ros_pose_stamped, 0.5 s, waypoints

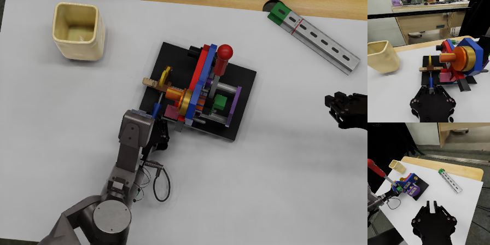R 402 -232 173, 45 55 -71, 46 -82 -34, 14. L 378 72 35, 85 -20 -49, -22 -97 0, 12. Camera 149 -7 1087, 20 2 -98, 10 -99 0
right_pose: {position: {x: 0.4017, y: -0.2322, z: 0.1728}, orientation: {x: -0.907, y: -0.174, z: -0.295, w: 0.246}}
right_gripper: {position: 0.0137}
left_pose: {position: {x: 0.3781, y: 0.0718, z: 0.0349}, orientation: {x: 0.858, y: -0.096, z: 0.501, w: 0.058}}
left_gripper: {position: 0.0125}

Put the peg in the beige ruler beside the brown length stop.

right_pose: {position: {x: 0.4016, y: -0.2321, z: 0.1727}, orientation: {x: -0.907, y: -0.174, z: -0.295, w: 0.246}}
right_gripper: {position: 0.0140}
left_pose: {position: {x: 0.3862, y: 0.0689, z: 0.0353}, orientation: {x: 0.858, y: -0.098, z: 0.501, w: 0.059}}
left_gripper: {position: 0.0000}
